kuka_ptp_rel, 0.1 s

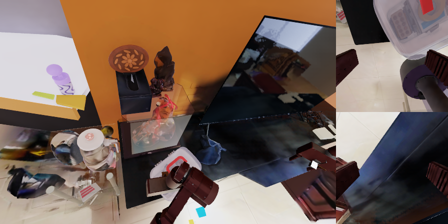R joints 5 26 40 -116 74 99 -92, 398 -423 192, 3 -2 -100, 69 72 1, 92. L joints 7 65 -63 -114 -47 128 -45, 386 412 205, 3 0 -100, 0 -100 0, 92. Camera 287 535 865, 60 -25 -76, -18 -97 18

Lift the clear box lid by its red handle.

R: PTP_REL {A1 -0.22, A2 0.84, A3 0.12, A4 0.29, A5 0.49, A6 -0.68, A7 0.35}
R: GRIP(52.5)
L: PTP_REL {A1 -0.25, A2 0.49, A3 0.81, A4 -0.11, A5 1.76, A6 -0.46, A7 -1.90}
L: GRIP(52.4)
